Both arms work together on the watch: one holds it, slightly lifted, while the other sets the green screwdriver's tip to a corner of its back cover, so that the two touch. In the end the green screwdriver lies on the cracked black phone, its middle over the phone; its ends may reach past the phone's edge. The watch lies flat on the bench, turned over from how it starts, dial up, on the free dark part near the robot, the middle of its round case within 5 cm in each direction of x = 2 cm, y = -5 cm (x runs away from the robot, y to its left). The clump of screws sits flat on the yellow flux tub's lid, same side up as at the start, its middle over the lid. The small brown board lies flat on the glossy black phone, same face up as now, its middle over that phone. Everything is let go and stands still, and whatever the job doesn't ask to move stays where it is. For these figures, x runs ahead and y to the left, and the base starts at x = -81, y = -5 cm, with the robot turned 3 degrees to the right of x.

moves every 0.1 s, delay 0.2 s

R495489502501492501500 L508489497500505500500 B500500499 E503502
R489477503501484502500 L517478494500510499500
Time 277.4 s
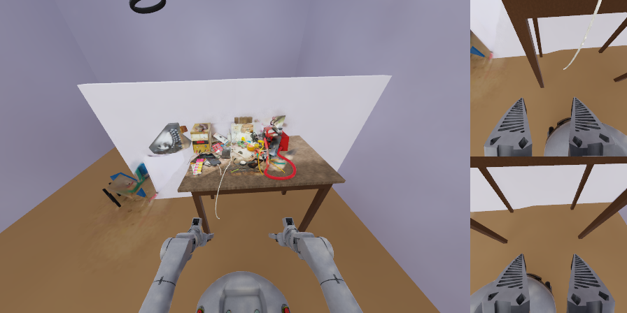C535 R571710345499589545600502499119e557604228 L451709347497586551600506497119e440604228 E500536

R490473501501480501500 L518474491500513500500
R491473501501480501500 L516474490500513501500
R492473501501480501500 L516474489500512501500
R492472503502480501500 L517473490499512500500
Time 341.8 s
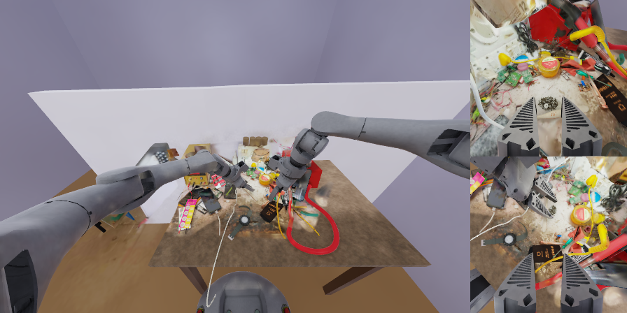C534 R551634363487599511574503567072e616541299 L525657396555578531546502411067e427552314 E500536

L501503499
L501504499
L501504499
L501502499
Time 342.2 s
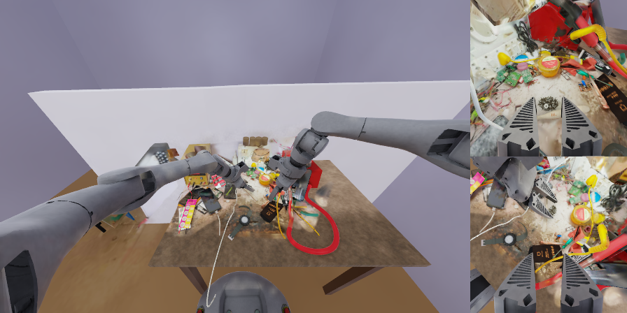C534 R551634363487599511574503567072e616541299 L525658396555578531546502411067e428552314 E500536

hold
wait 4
L500501499500500500495
L500501499500500500495
L500500500500500500493
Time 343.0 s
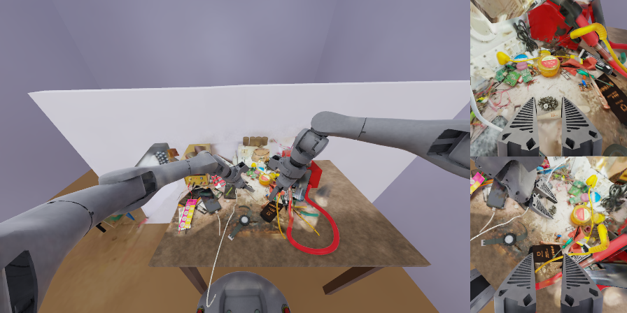C534 R551634363487599511574503567072e616541299 L526658396555578531546502411066e428552314 E500536

L500500501500500500493
L500500501500500500493
L500500501500500500493
L499499501500500500493
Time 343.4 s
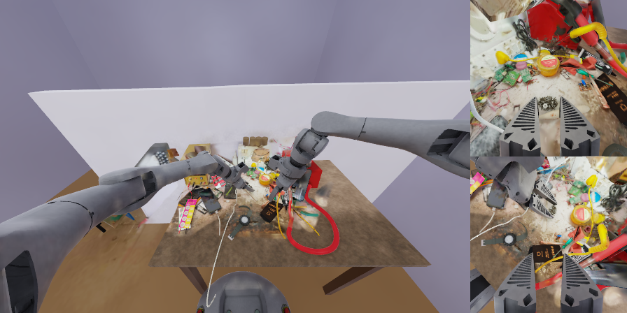C534 R551634363487599511574503567072e616541299 L526659396555578530546502411055e428552314 E500536

L500499500500500500493
L500499500500500500493
L500499500500500500493
L499499501500500500493
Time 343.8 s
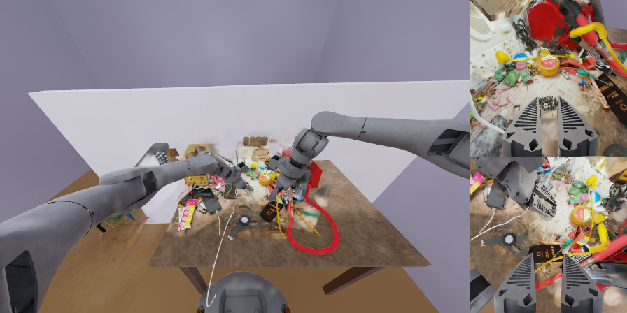C534 R551634363487599511574503567072e616541299 L526659396555578530546502411045e428552314 E500536

L499499501500500500495
L499499501500500501495
L499499501500500501507
hold
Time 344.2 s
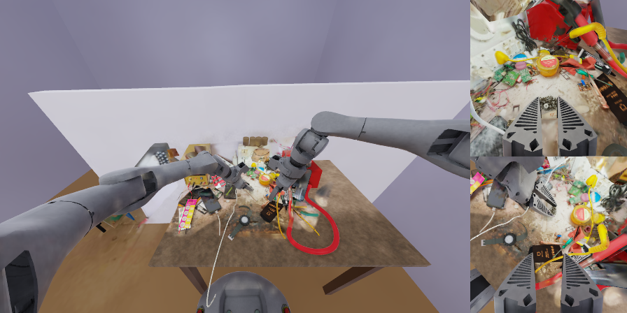C534 R551634363487599511574503567072e616541299 L526658395555578530546502411043e428552314 E500536

L498501501
L498501501
L498500501
hold
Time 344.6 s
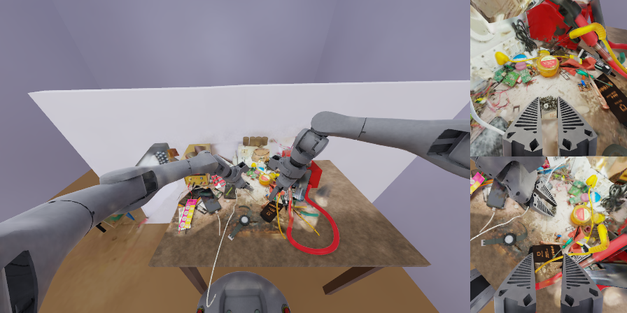C534 R551634363487599511574503567073e616541299 L526658396555578530546502411043e429552314 E500536

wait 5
L501487500500499500500
L503473501
L516467509501496499500
L527470516501494499500
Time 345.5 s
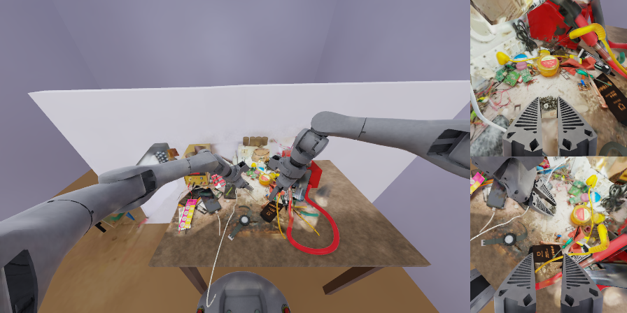C534 R551634363487599511574503567073e616541299 L526656395554579530546502411043e429551314 E500536

L528480510500495499500
L520487507499497499500
L515491505499497499500
L514490506500497499500
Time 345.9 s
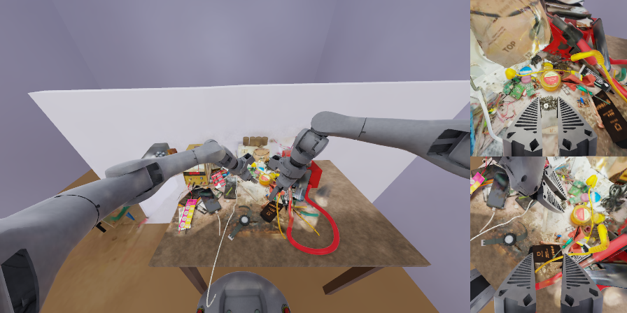C534 R551634363487599511574503567073e616541299 L533646400552578534552503415043e432548316 E500536

L513492504
L512492504499498499500
L511492504499497499500
L510493504
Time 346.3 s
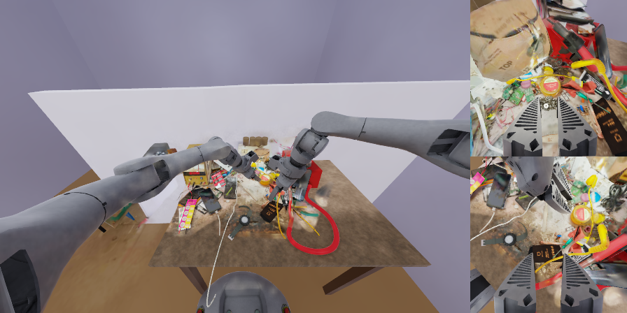C534 R551634363487599511574503567073e616541299 L537644402551578536554503416043e437547318 E500536

L509494503500498499500
L509494503e506503500
L509495502
L507498501499499500500
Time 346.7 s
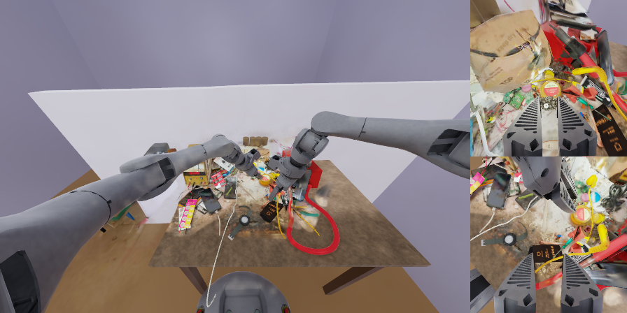C534 R551634363487599511574503567073e616541299 L540641404550578537557503418043e440547318 E500536

L506497502
L506495503500498500500
L505496503
L505496501
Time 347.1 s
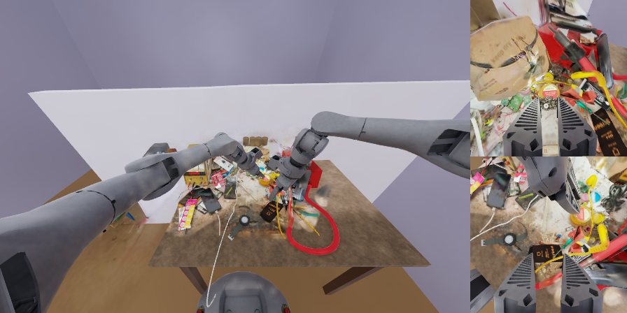C534 R551634363487599511574503567073e616541299 L542641405550578537558502418043e442547319 E500536

L505496501
L505496501
L505497501500499499500
L505497500
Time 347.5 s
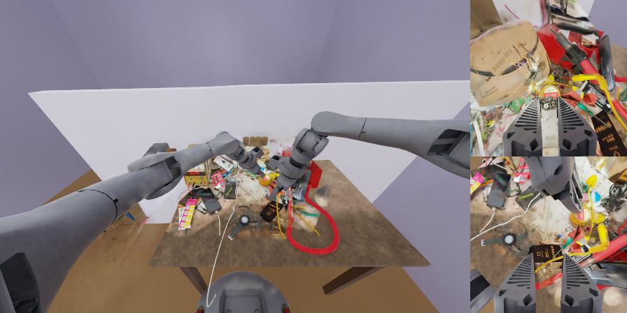C534 R551634363487599511574503567073e616541299 L543640406549579538558503419043e444546319 E500536

L505497500
L505498499
L504498500
L504497501499499499500
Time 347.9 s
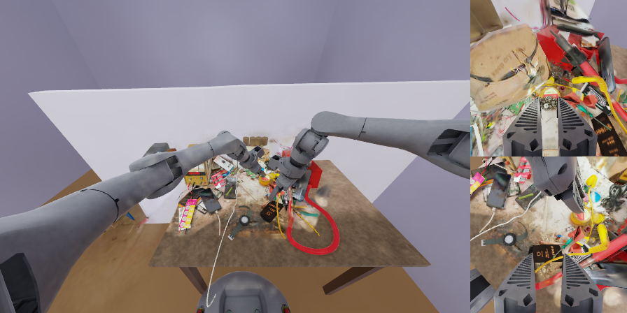C534 R551634363487599511574503567073e616541299 L544639406549578539559503419043e445546319 E500536

L505497501
L505496500
L505496500500499499500
L505497500
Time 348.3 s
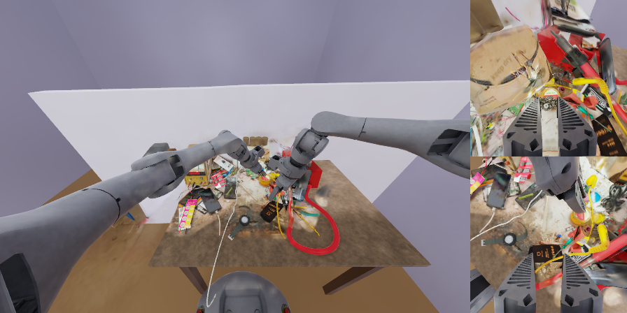C534 R551634363487599511574503567073e616541299 L545639407548579539559503420043e446546319 E500536

L505498499
L504499499
L503499499
L503498499
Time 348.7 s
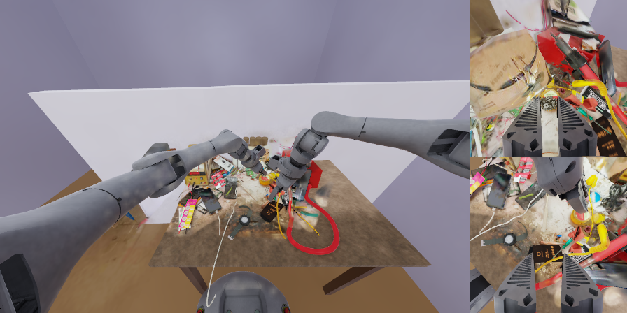C534 R551634363487599511574503567073e616541299 L546638407548578539560503420043e447545319 E500536

L502498499
L502498499
L503498499
L502498500
L502498500
L502499499
L503499499
L503498499
L502498499
L502499500
L502499500
L502499499
L503498499
L503498499
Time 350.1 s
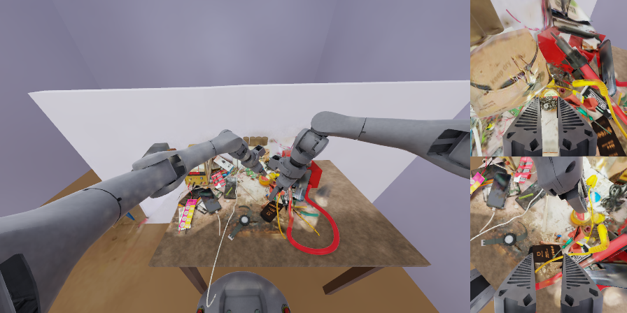C534 R551634363487599511574503567073e616541299 L546638407548578539560503420043e447545319 E500536

L503499500
L502499500
L502498499
L503498499
L503498499
L502499500
L502499500
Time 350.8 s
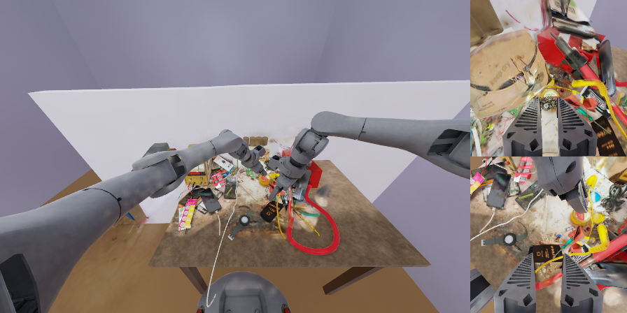C534 R551634363487599511574503567073e616541299 L546638407548578539560503420043e447546319 E500536

L502499499
L503498499
L503498499
L502499500
L502499500
L505502500501497498500
L508505499502495496500
L509508497501494496500
L507508497501495496500
L509506498501496497500
L507505498501497497500
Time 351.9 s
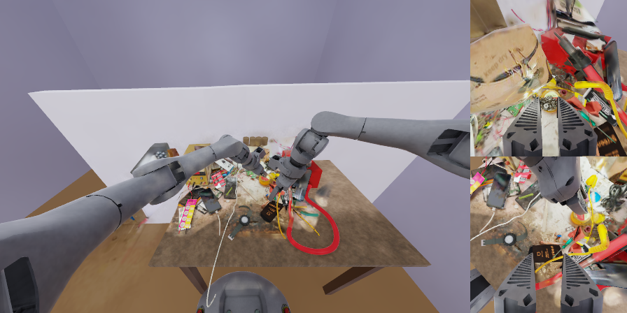C534 R551634363487599511574503567073e616541299 L547640408547576544565504424043e446551318 E500536

L508504499501497497500
L506504499501497497500
L507503499500497497500
L506502499500497497500
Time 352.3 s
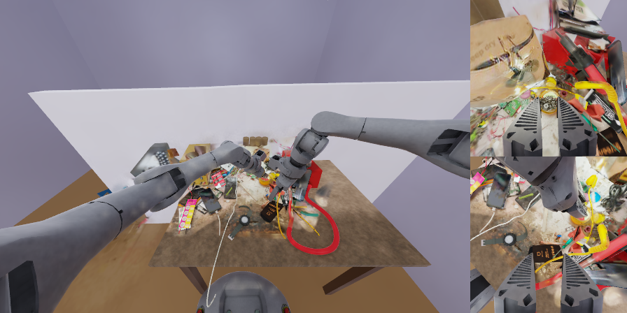C534 R551634363487599511574503567073e616541299 L548643408547574548568504427043e445555316 E500536

L505501500501498498500
L505501499
L504501501
L503502501
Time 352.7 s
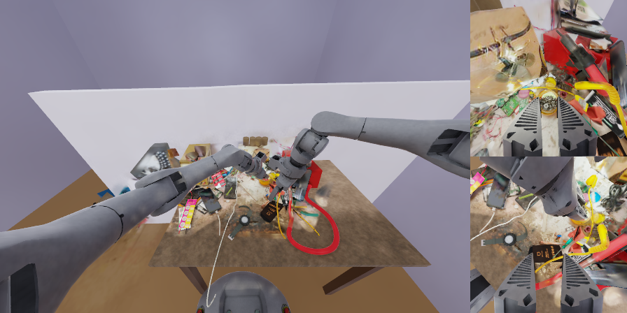C534 R551634363487599511574503567073e616541299 L549644408547573550570503429043e446558315 E500536

L503502501
L503502501
L502502501
L502502501
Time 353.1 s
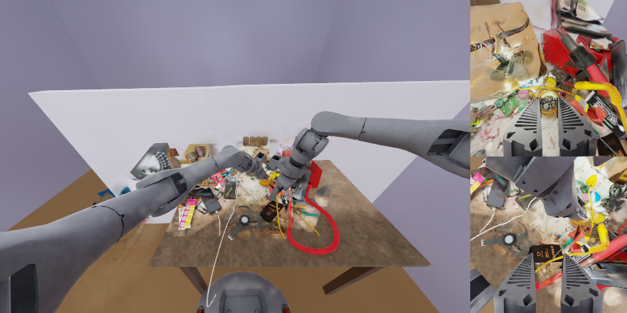C534 R551634363487599511574503567073e616541299 L550645408547573550571503429043e446558315 E500536

L503502501
L503502500
L503502500
L502502501
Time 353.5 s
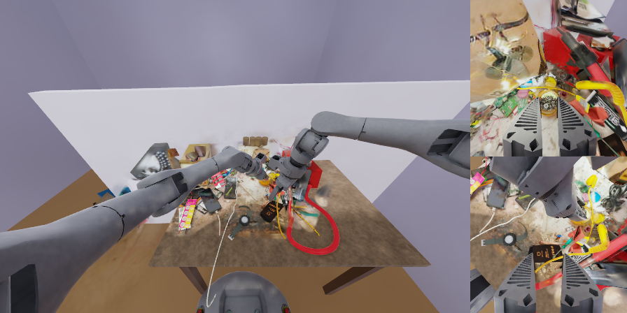C534 R551634363487599511574503567073e616541299 L550646408547573550571503429043e447558315 E500536

L502502501
L503502501500499499500
L503501501
L502500501
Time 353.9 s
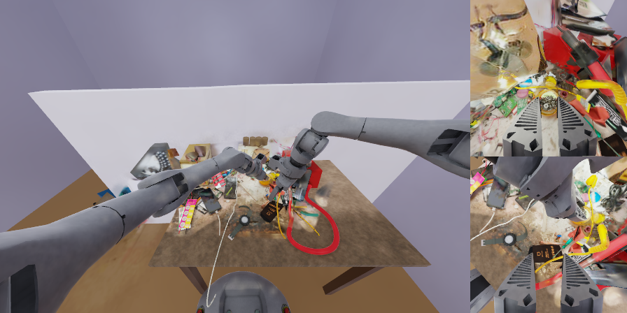C534 R551634363487599511574503567073e616541299 L550647408547573550571503429043e447558315 E500536

L501498502
L501498501
L501498502
L501498502
L501498502
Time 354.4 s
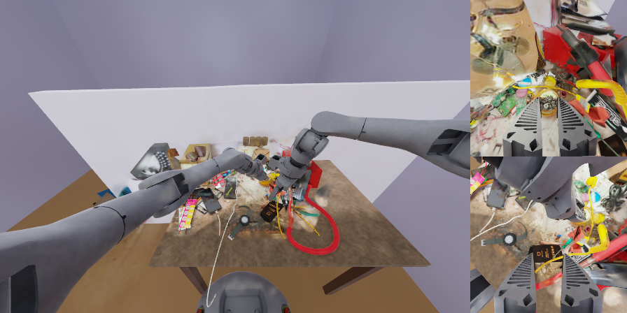C534 R551634363487599511574503567073e616541299 L550648408547573550571503429043e448558315 E500536

L502498501
L502498501
L502498501
L502498501
L502498501
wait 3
L500500500500500499518
L500500500500500499518
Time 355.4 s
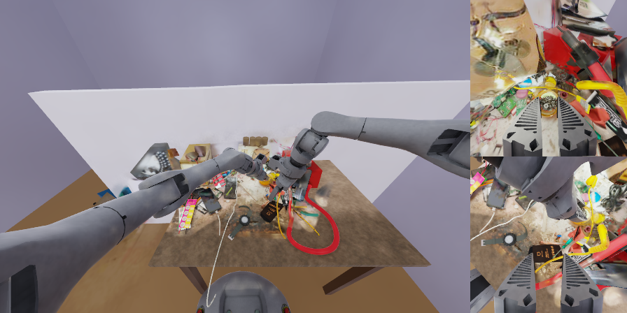C534 R551634363487599511574503567073e616541299 L550647408547573550571503430043e448559315 E500536

L500501499500500500511
hold
hold
hold
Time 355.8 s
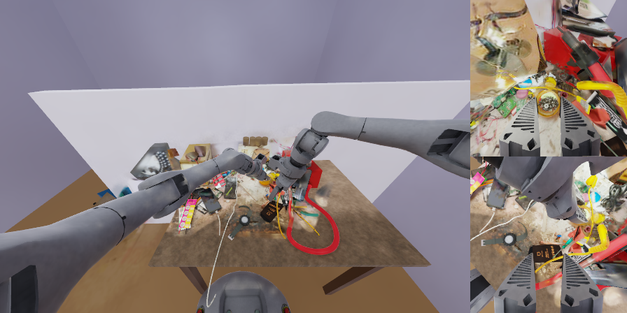C534 R551634363487599511574503567073e616541299 L550647408547572551571503430059e446559315 E500536

hold
L492489492
L485479485
L471476480498501502500
L463477477497502503500
L456475478498502504500
L454476478498502504500
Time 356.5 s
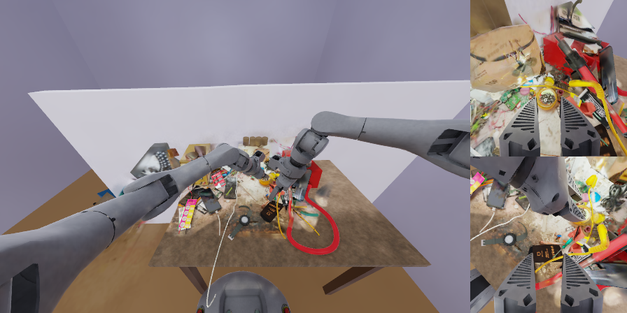C534 R551634363487599511574503567073e616541299 L544638402548573549571502429059e437559313 E500536

L454476477497502504500
L454476477497502504500
L454476478497503504500
L455477478497503505500e465473491
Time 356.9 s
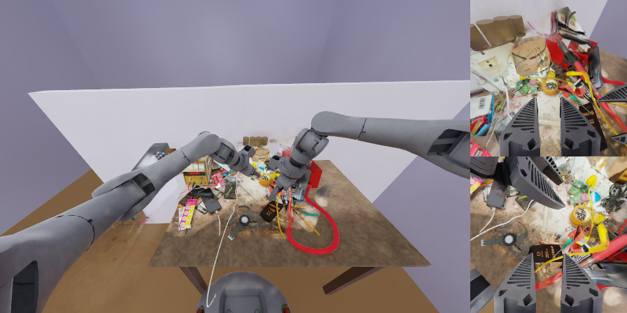C534 R551634363487599511574503567073e616541299 L529626393547576545568501427059e421556309 E500536

L455474478498502505500e465468490
L452471483499501504500
L469483492
L486496499
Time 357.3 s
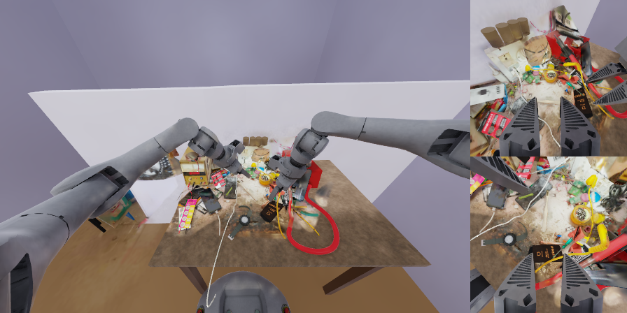C534 R551634363487599511574503567073e616541299 L513616383545580540565501424059e409548305 E500536

L498500498
L499501498
hold
hold
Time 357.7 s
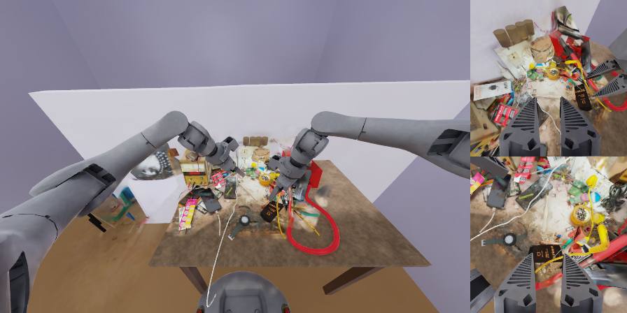C534 R551634363487599511574503567073e616541299 L507613382544581540565502424059e405545303 E500536

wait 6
R499504505500500500491 L495500498
R498507509500501500491 L490500495500501501500
R497510511500501500483 L487500493e489484495
R497510511500501500483e494494508 L487500494499500501500e488480495
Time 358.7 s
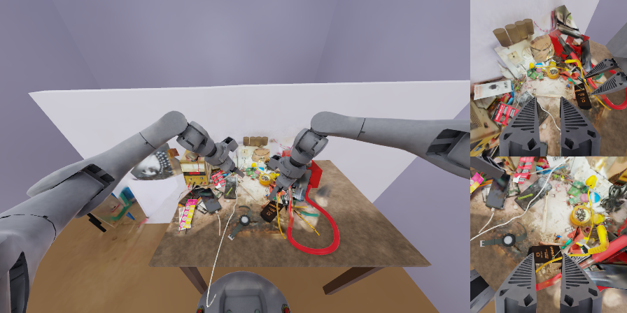C534 R551634364487599511575502566066e616541300 L506613381544581539565502424059e404544302 E500536

R497510511500501500483e494492508 L488494497
R496503519502501500486 L489495496500500500500
R496505516501502500491 L490498493e491484494
R497508512 L491499494499501500500e491480494
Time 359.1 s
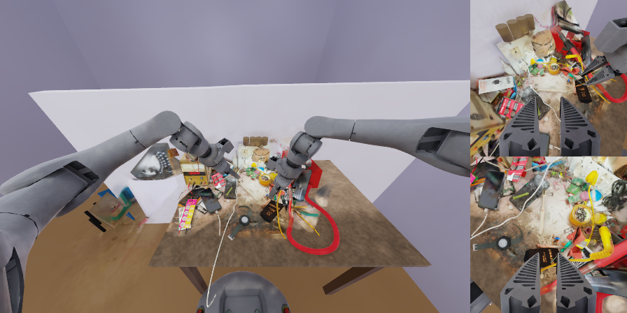C534 R550639368488599511576503565039e613541302 L501614378542582538564503423059e400539300 E500536

R497511511 L489494498
R497512511500501500500e493496507 L489494498500500500500
R497511510e493495507 L488498496
R495503516501502501500 L489498495500500501500e492484493
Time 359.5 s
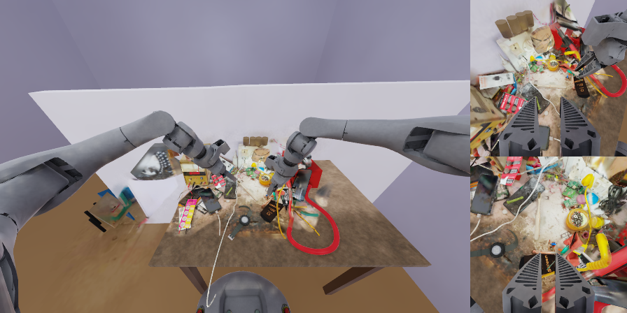C534 R550642373488599511577502564033e610541305 L496614375542583536563502422059e396534297 E500536

R497507514 L487500494e492482493
R498512510 L489492498500500499500
R498513508 L489495496499501500500
R498512507500501500500 L489499496
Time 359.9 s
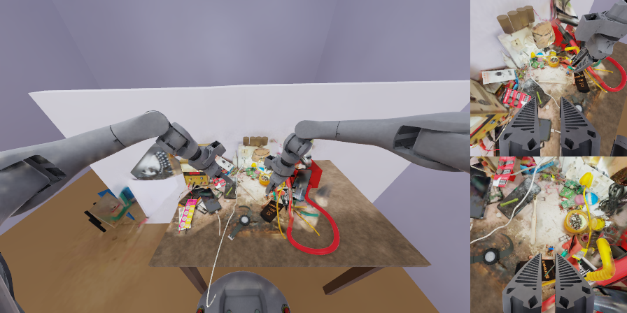C534 R549645378488599512578502562033e607541307 L491614372541584535563502422059e393529294 E500536

R498511505 L489500495
R499511502e496498503 L490500496e495488493
R499510502e497497503 L491500497e496487494
R496503506 L493493502501500500500
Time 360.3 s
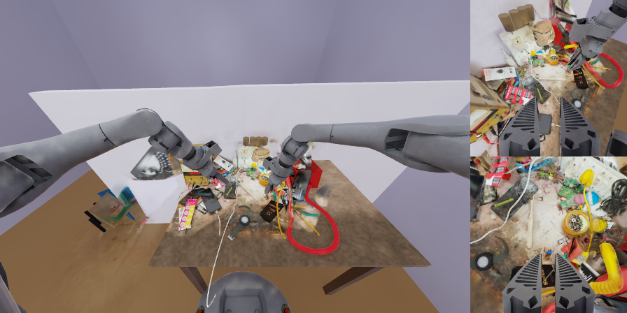C534 R549650380488599511579502561033e605543308 L487614369541585534562502421059e391527291 E500536

R497505504 L494495501
R500507503 L494499498
R500506501 L495501497
R499506500 L496500498
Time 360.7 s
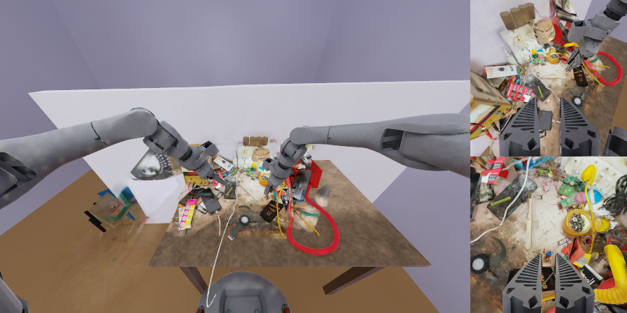C534 R549652381488599512579502561033e604542309 L484613368541585534562502421059e390524288 E500536

R499506500 L496500498
R499506500 L496500498e499492498
R500505500 L497500499500500500500e499492499
R500505500 L498493504
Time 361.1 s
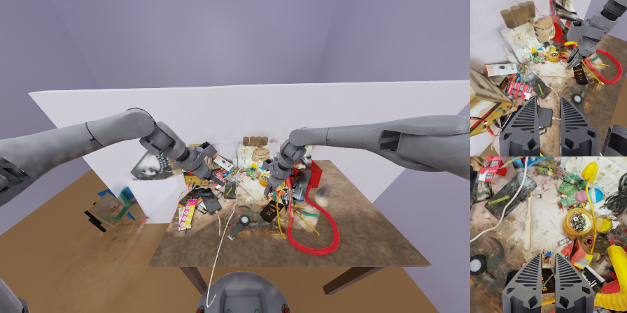C534 R549653381488599512579502561033e603543309 L482614366540585533561502421059e389523287 E500536

R500505500 L499496502
R499505500 L499499500
R499505500 L499499500
R499504500 L499499500500500500500
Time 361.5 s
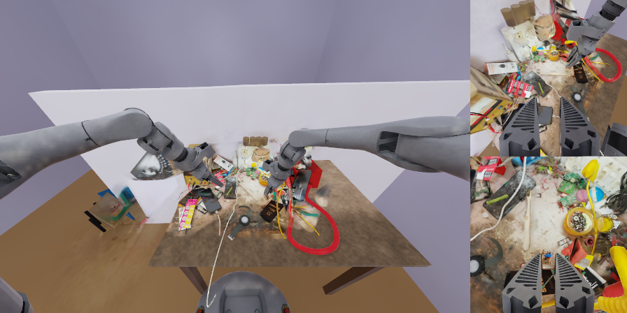C534 R549654382488599512579502561033e603544309 L481614366540585533561502421059e388521286 E500536

R500504500
R500504500 L499500500
R500504500 L498500499
R499504500 L497500499e500493499
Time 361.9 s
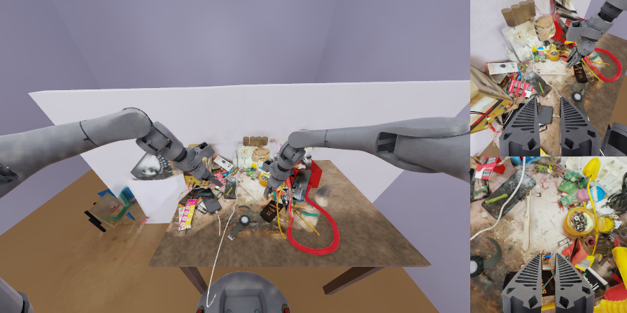C534 R549655382488599512579502561033e603544309 L480613366540585533561502421059e388520285 E500536

R499504500 L498500499e500493500
R500504500 L500493505
R500504500 L500497502501501500500
R500504500 L499499500
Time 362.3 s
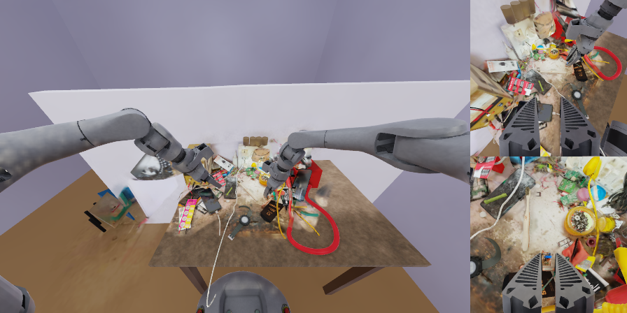C534 R549656382488599512579502561033e602544309 L479614365539586533561502421059e387519285 E500536

R499504499
R499503499
R500502500
R500502500
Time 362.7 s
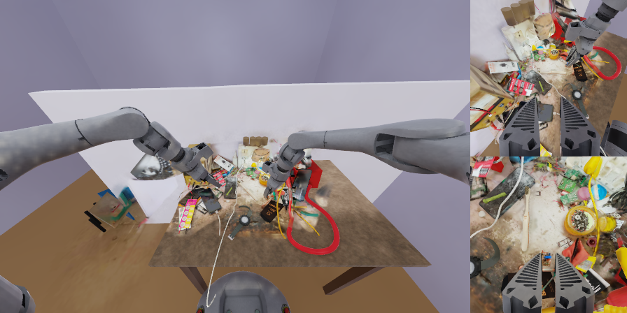C534 R549657382488599512579503561033e602545309 L479613365540586533561502420059e387519284 E500536

R500502500
R499502500
R499502500
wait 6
R500500500500500500495
R500500500500500500495
R500500500500500500494
R500500500500500500494
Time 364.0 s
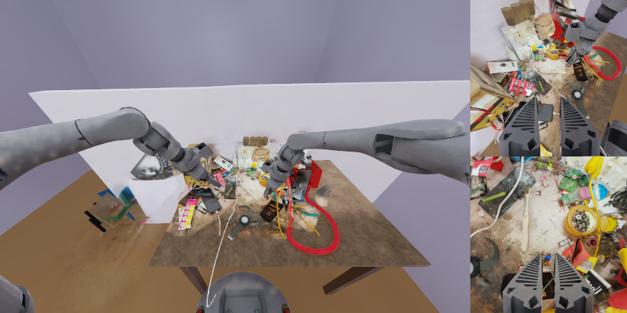C534 R548657382488599512579502561030e602545310 L479613365540586533561502420059e387519284 E500536

R500500500500500500494
R500500500500500500494
R500500500500500500494
R500500500500500500494
